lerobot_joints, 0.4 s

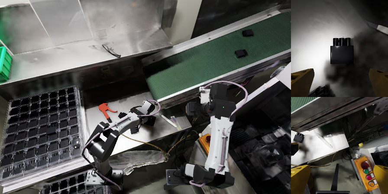R joints -13 76 99 -83 -5 -12, 274 -276 316, 50 -1 -87, 1 -100 2, 94. L joints -37 101 67 -29 -7 -16, 343 -4 74, 43 -17 -89, -33 -94 1, 82. Camera -117 21 983, 57 -2 -82, -1 -100 2
{"right_j1.pos": -12.6, "right_j2.pos": 76.0, "right_j3.pos": 98.7, "right_j4.pos": -83.3, "right_j5.pos": -5.1, "right_j6.pos": -11.9, "right_grip.pos": 100, "left_j1.pos": -37.5, "left_j2.pos": 101.1, "left_j3.pos": 66.7, "left_j4.pos": -29.0, "left_j5.pos": -7.1, "left_j6.pos": -16.3, "left_grip.pos": 87}

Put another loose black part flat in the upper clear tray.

{"right_j1.pos": -12.6, "right_j2.pos": 76.0, "right_j3.pos": 98.7, "right_j4.pos": -83.3, "right_j5.pos": -5.1, "right_j6.pos": -11.9, "right_grip.pos": 100, "left_j1.pos": -38.2, "left_j2.pos": 103.2, "left_j3.pos": 69.2, "left_j4.pos": -29.5, "left_j5.pos": -9.2, "left_j6.pos": -17.4, "left_grip.pos": 88}
